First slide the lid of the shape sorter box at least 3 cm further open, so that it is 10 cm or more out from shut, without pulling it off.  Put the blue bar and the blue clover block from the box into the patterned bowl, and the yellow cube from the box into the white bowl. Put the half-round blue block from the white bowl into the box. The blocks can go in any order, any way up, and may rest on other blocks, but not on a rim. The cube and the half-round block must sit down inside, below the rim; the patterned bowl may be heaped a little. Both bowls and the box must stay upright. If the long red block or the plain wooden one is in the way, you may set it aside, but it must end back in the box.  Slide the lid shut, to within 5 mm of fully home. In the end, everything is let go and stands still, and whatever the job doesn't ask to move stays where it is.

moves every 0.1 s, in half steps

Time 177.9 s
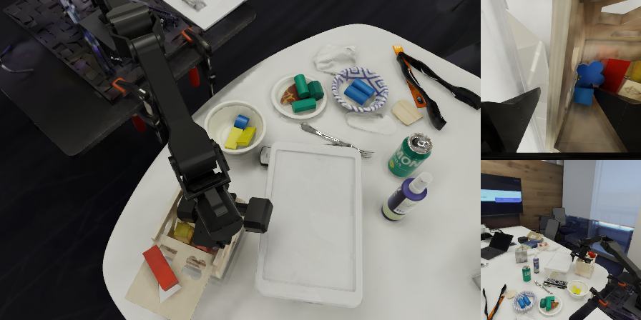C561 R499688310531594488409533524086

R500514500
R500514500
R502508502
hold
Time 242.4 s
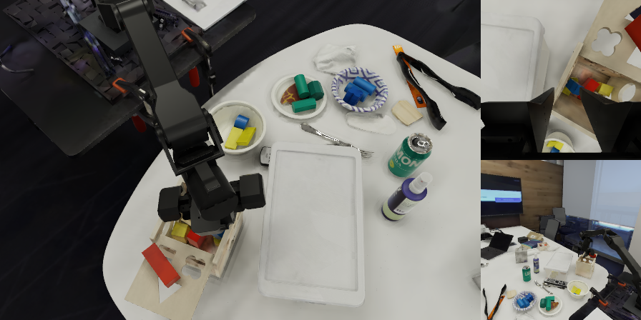C561 R492670307521596480403518485038

R484500510494432508500
R486502508492432508500
R486504508492432510500
R488510506490432508500
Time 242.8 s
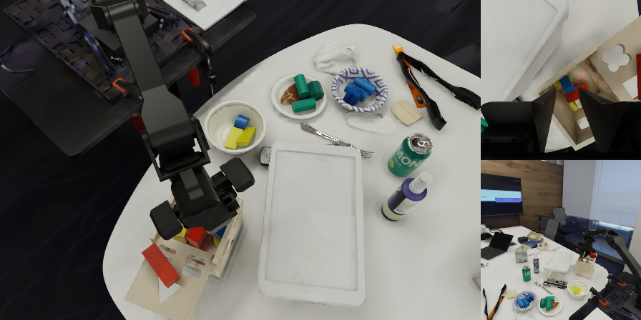C561 R489670309525596486420512441036

R490518508490432506500
R498536506490432504500
R504552504488434502500
R506550502490448502500
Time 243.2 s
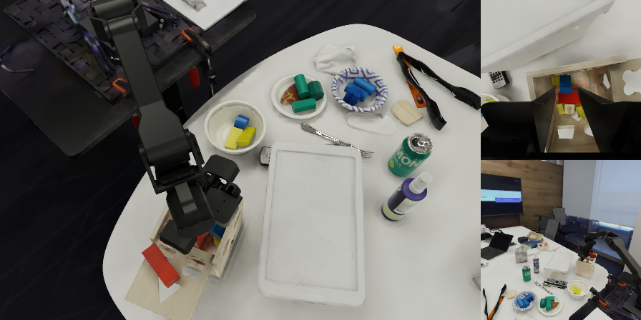C561 R489678310529595493455507411036

R504548502494462502500
R500542500500482500500
R500538500
R500522500
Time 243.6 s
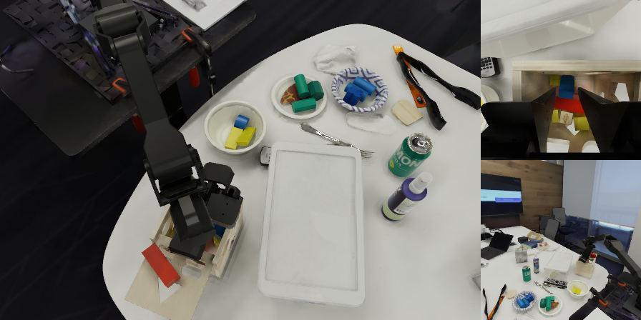C561 R489686311530595496466506406036

R500508500
hold
hold
hold
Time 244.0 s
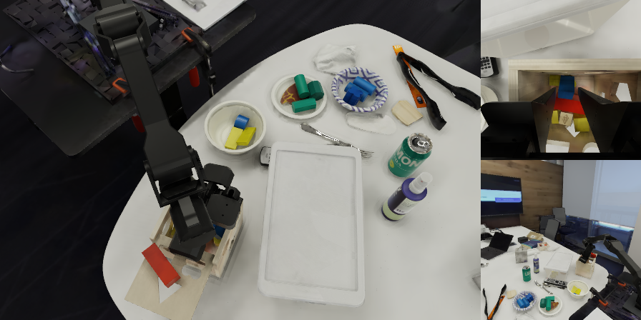C561 R489686311530595495466506406036

hold
R496506500500502502500
R498512502
R496516500
R498512500
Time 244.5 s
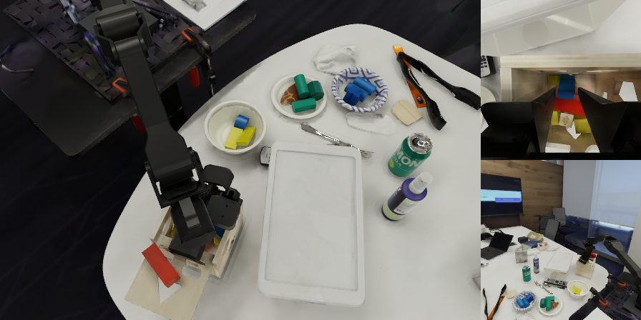C561 R488688311529595495466506406036

R500510500
R500510500
R500508500
hold
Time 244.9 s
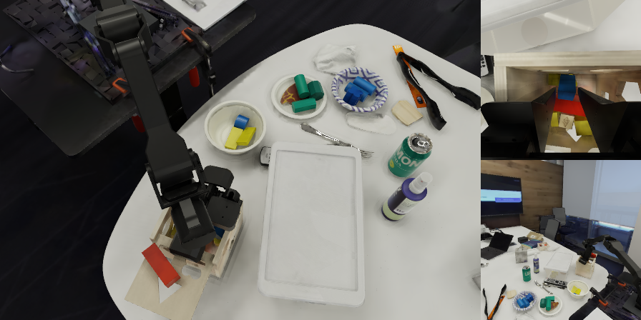C561 R488689311530595495466506406036

R500504500
hold
R500504500
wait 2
R498506502502500502500
R498510502
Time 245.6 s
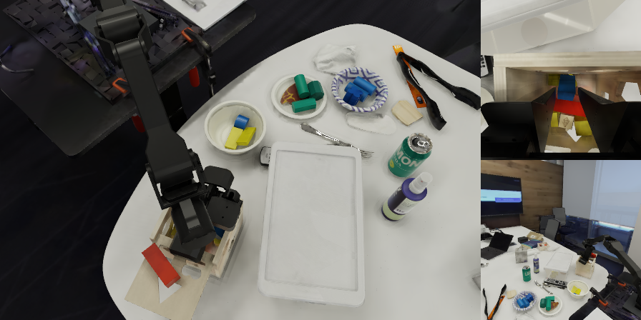C561 R488689311530595496466506406036

R498508502
R500506502
R500506502
hold
R498506500
R498506500
R500506502
R500506502
R498504500
R498504502
R498506502
R498508502
R498506502
R498498502
R498490502
R498490502504520506500
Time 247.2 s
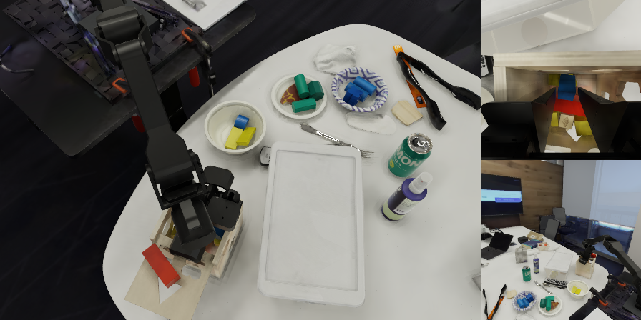C561 R488689311529596496464507407036

R498490502506540512500
R500490500504530510500
R502492500500510502500
R500494498
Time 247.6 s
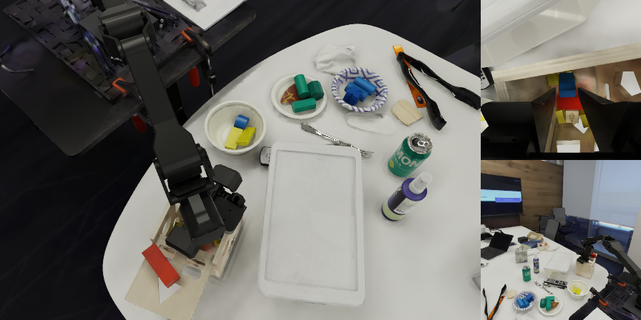C561 R488688311522597493450505414036

hold
hold
hold
hold
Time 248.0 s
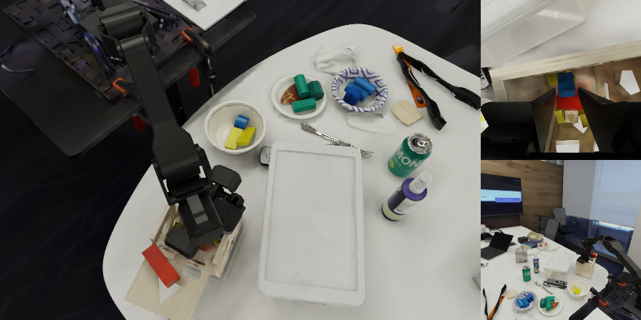C561 R488688311522597493450506414036

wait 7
R500504500
R500512500
R500514498
R500516498
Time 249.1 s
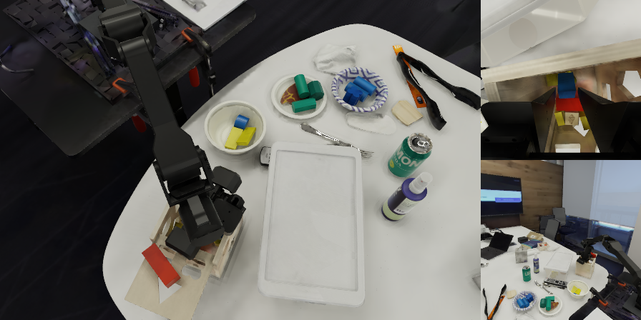C561 R488689311522597493450506414036

R500510498
R498506500
R498504502
R498506502
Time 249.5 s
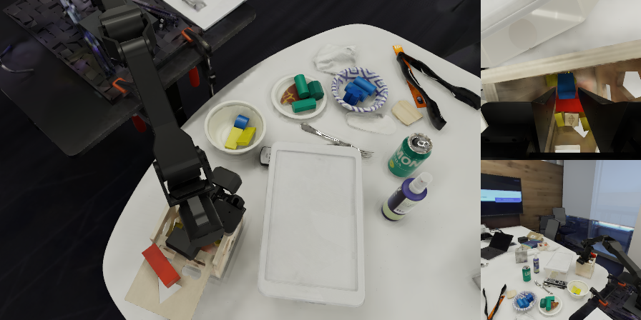C561 R488690311523597493450505414036

R500506502
R498504500
R500504500
R500504502
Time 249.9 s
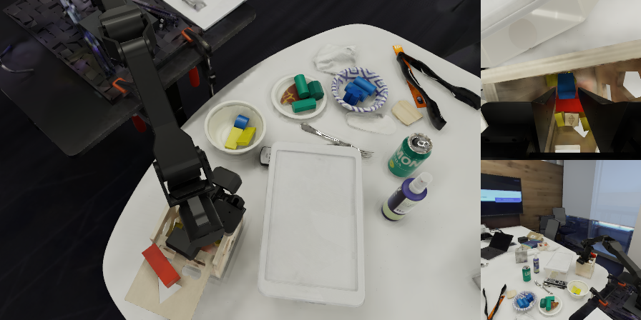C561 R488690311523597493450506414036

R498504502
R498504502
R498506502
R500504502
R500504502
R500504502500500502495
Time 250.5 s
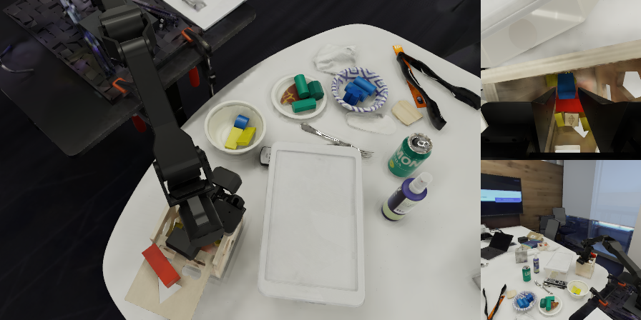C561 R488690311523597493450505414035

R498502500500500502495
R500504502502500500495
R498504502502500500495
R500502500500500500495
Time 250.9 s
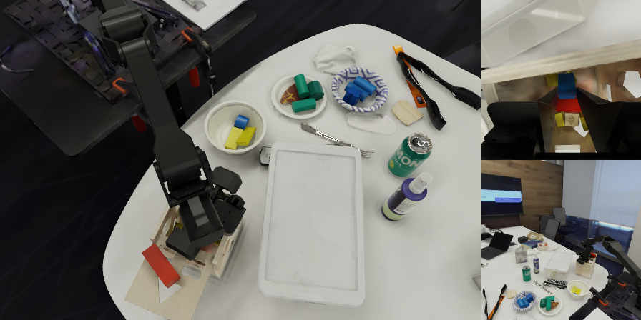C561 R488690311523597493450506414028

R500504500500500500495
R498504502500500500495
R500504502500500502495
R500504502500500502508
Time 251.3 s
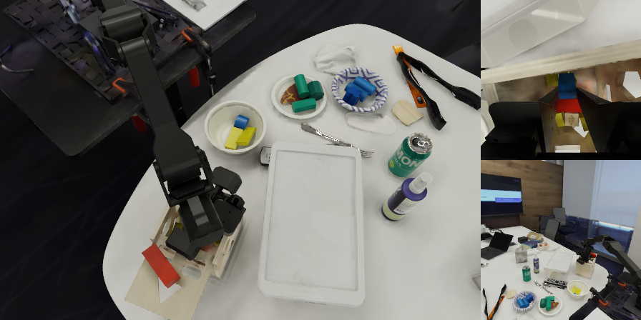C561 R488690311523597493450506414027

R498504500
R500504502
hold
R498504502
hold
R498506502
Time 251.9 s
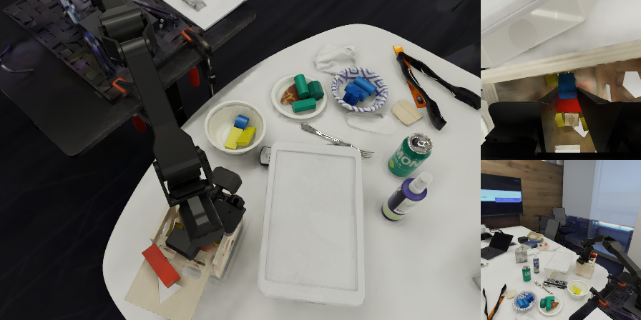C561 R488690311523597493449505414027

R500504502
hold
hold
R498504502
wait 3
R500504502
hold
hold
R500494502
R496484502
R498476500
R496472500
R492458498
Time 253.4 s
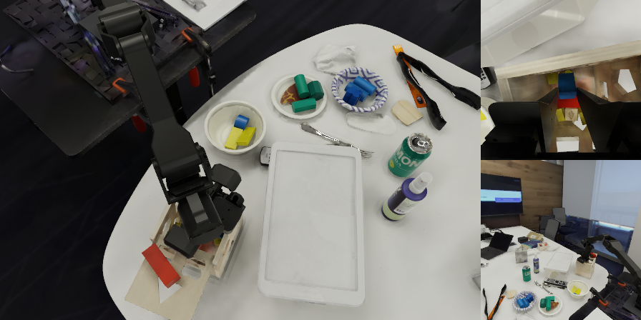C561 R487686311522597493449505414027

R482450498
R480440499
R480434499498498498500
R488422500494498496500
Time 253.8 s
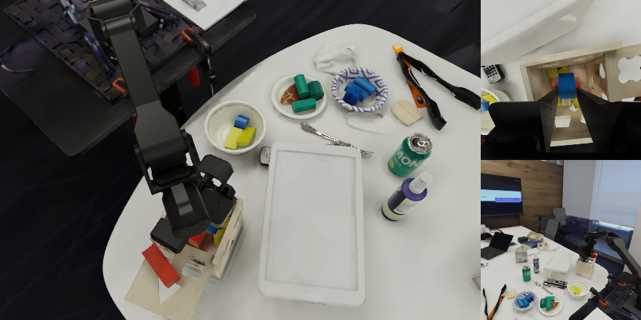C561 R484675310522597493449505414027

R494412502492500496500
R500412506492500496500
R502416510492500496500
R529442537492502496500
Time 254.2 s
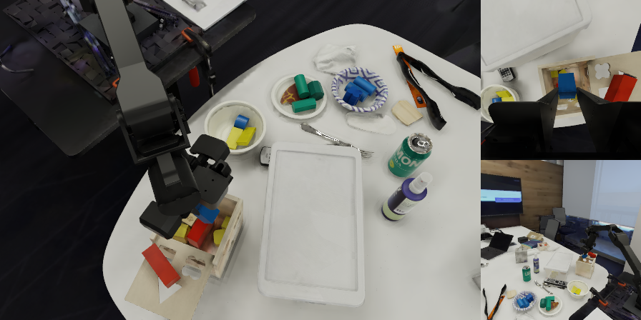C561 R484658312525596487449502414027

R554464562492504494500
R574484580494504492500
R580490586494506492500
R582494590494506492500
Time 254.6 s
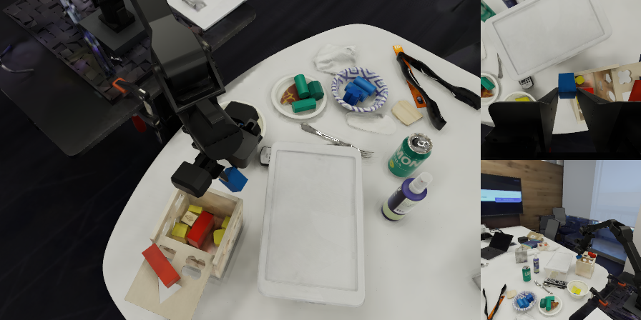C561 R498655328529594482447501415027

R584494590494506492500
R582492588494506492500
R582492590494508492500
R582494590494506492500
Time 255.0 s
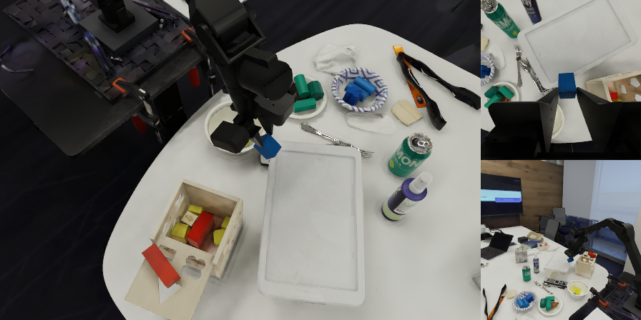C561 R513655343532592478444500417027

R582494590494506492500
R580494588494506494500
R582492588494506492500
R584496590494506492500
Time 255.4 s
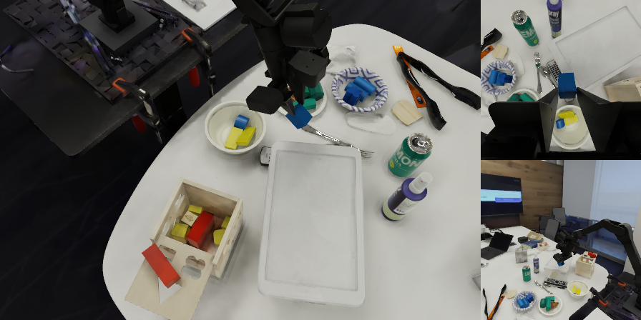C561 R531654364536589472440499420027

R582500590494508492500
R580506586494508492500
R578512586494506492500
R576518582494506492500
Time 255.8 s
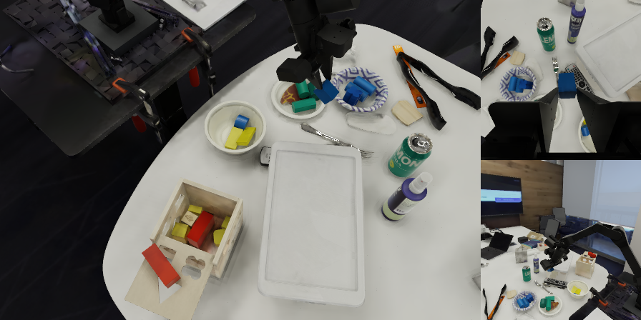C561 R547657381539586466436498423027

R574522578494506492500
R572528576494504492500
R572532576494504490500
R572536576494506490500
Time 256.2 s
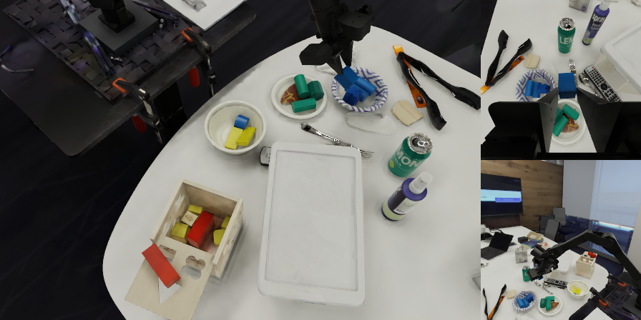C561 R561663396542582461434498425027

R572538576494506492500
R572536578492504492500
R543520545496504494500
R514504514
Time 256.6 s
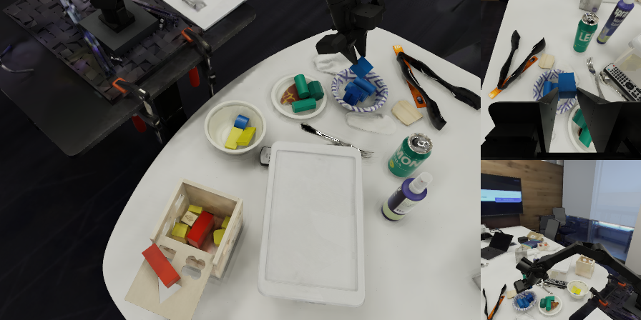C561 R572670409544578457432498427027

R500496496
hold
hold
R502496500
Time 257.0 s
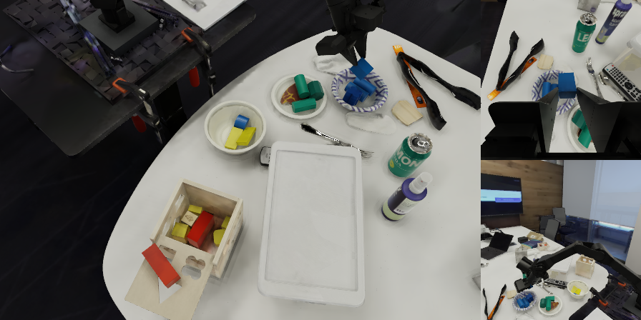C561 R572670408544578456431498427027

R502496498
hold
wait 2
R510524510504492490500
R521546521511486480500
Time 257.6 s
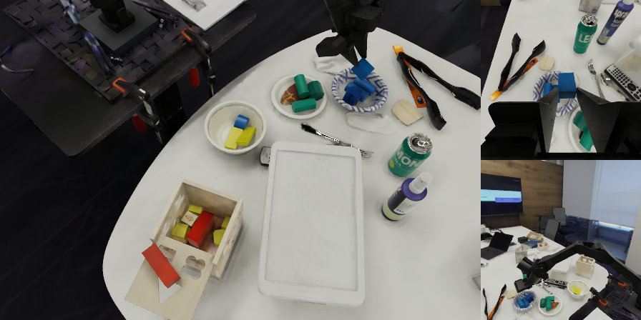C561 R573672409549577459433502426027

R527558525513484474500
R527558527515484474500
R522552519511486478500
R518544514508490484500
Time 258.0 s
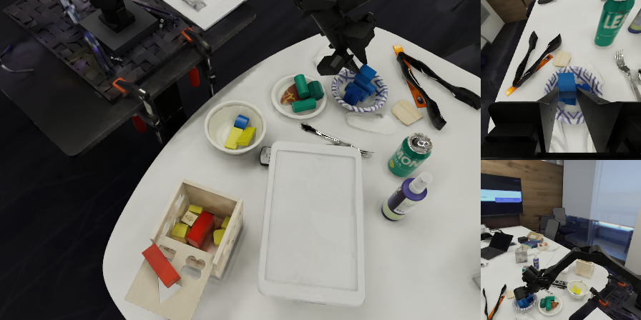C561 R578683414564571472443520420027

R508538508504494492500
R504530504
R500528500
R500528498
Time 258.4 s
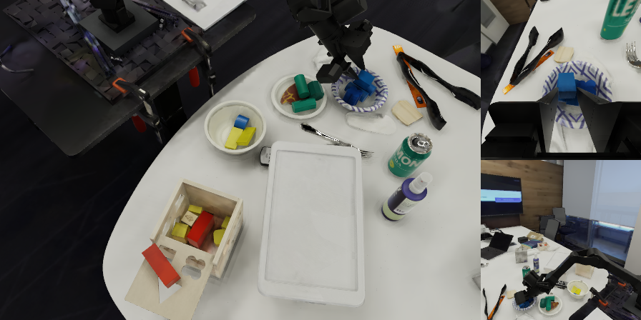C561 R579689414566570473445522420027

R500516500
hold
R500498500500500500514
R500500500500500500512
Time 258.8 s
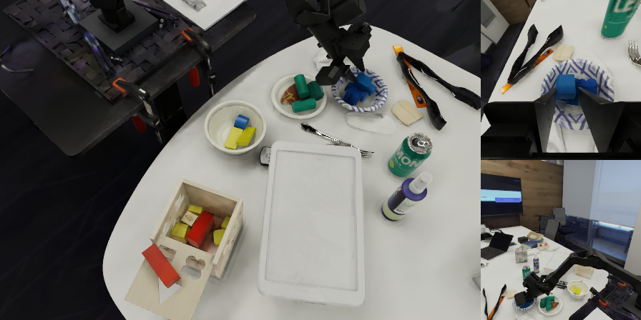C561 R579690414566570473445522420038

R500500500500500500506
hold
hold
hold
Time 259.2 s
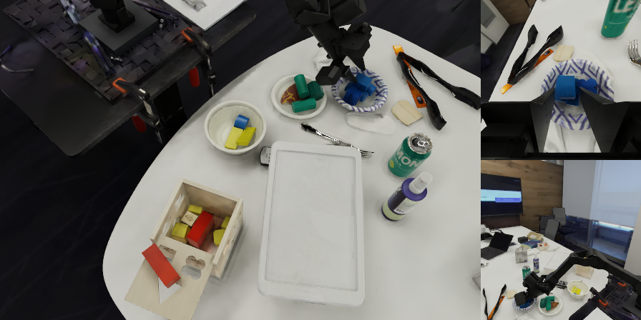C561 R579690414567570473445522420038

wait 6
R494478500
R488454500
R476422489490496508500
R467400479480494513500
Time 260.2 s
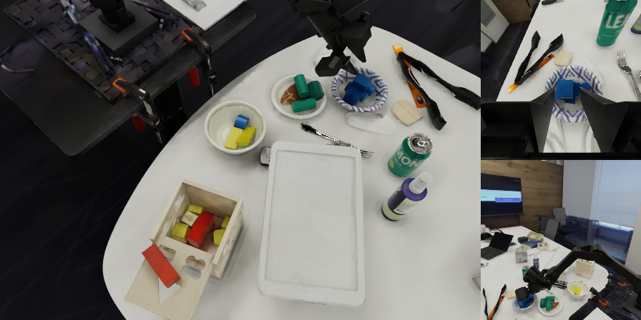C561 R576679413565571472446517418038

R457398473474492515500
R453404467474492515500
R439426450480496511500
R430444436486500508500
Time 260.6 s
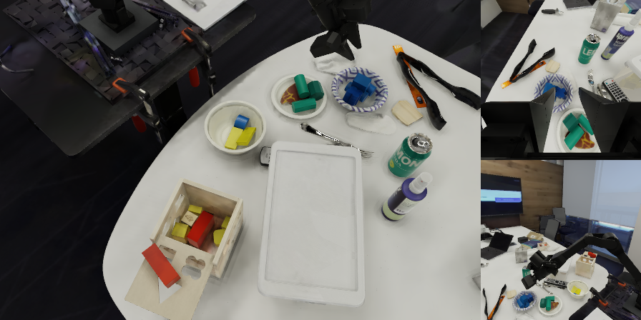C561 R566661405560571464449499414038

R416470416492506504500
R409486403496510500500
R403494395498510498500
R403494397498508498500
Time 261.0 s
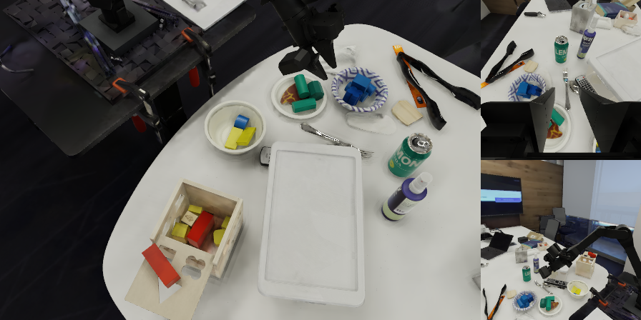C561 R547658385558570458444497417038

R403496395496510498500
R403498395496510498500
R403498397498510498500
R403498397498510498500
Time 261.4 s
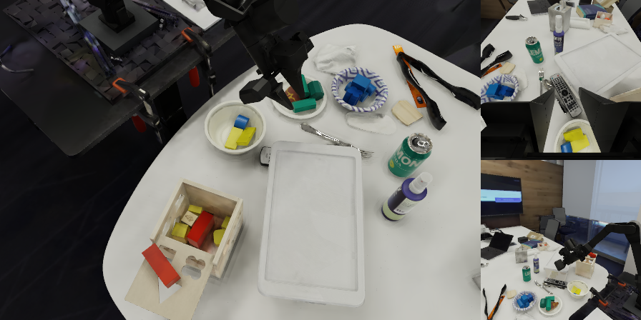C561 R528657364556568453438497422038

R401500397498510500500
R401502397496508500500
R401504399496508498500
R401506399498508498500
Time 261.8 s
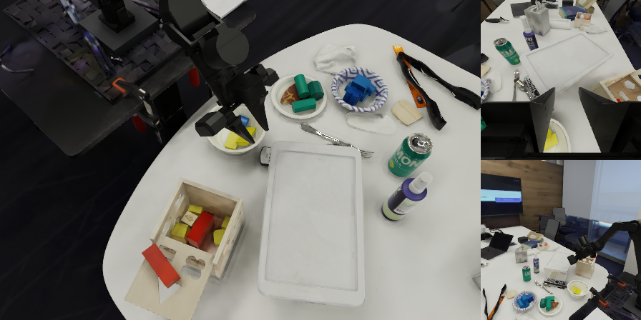C561 R508657344553567448433497426038

R401508399498508498500
R399510399498508498500
R399510401498506498500
R399508399496506498500
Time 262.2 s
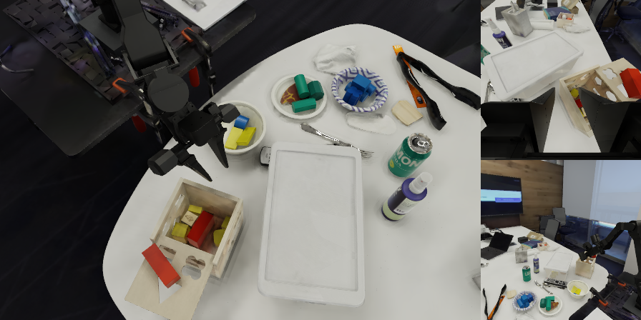C561 R488659324552565445429498430038

R399508399496508496500
R399512399498508498500
R399510399498508498500
R399508399498508498500
